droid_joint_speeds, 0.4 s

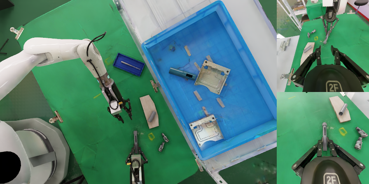R joints 65 -36 -41 51 -70 -71 -3, 396 -228 18, 24 62 -74, 93 -37 0, 16. L joints -80 65 49 -56 77 71 0, 416 -68 104, 3 -81 -58, -99 4 -11, 41. Camera 500 -25 1256, 3 5 -100, 91 -41 0

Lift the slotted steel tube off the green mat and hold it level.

[0.30, -0.03, -0.10, 0.22, -0.12, -0.16, 0.29, 1.00, 0.00, 0.00, 0.00, 0.00, 0.00, 0.00, 0.00, 0.57]
